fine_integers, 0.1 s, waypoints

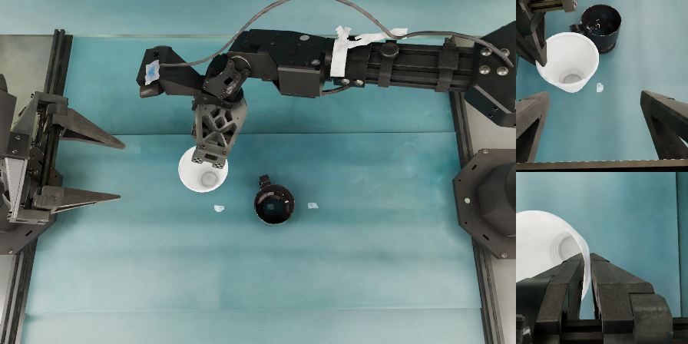R 74 91 123, -22 36 -91, 96 -7 -26, 4. L 1 193 231, 0 -81 -59, -100 -1 1, 65. Camera -126 4 693, 27 0 -96, 1 -100 1
7427,9067,12340,-20264,-18048,-1010,377,135,19273,23137,16642,-16415,8435,6524

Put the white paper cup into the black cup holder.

7450,9350,13640,-20091,-18002,-1233,280,141,19242,23079,16586,-16440,8506,6690
